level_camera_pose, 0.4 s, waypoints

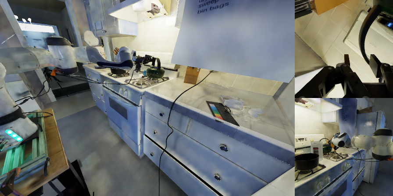R 53 111 983, 95 -1 32, -26 57 78, 40. Camera 310, 1 48 88, 100 -2 0
R513528496595499532474557578040

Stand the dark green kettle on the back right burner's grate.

R507521489595499530476557578040
